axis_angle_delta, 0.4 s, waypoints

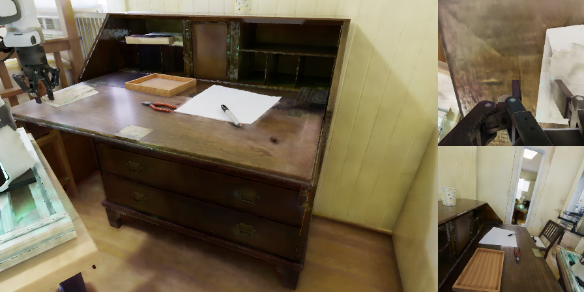R 167 360 14, -2 -1 -100, 93 36 -2, 35. Camera 42 -672 302, 58 67 -47, 76 -65 1

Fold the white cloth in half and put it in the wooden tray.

position: 0.4 0.2 -1.2; rotation: 0.44 -0.73 0.52 1.6; gripper: 3.5
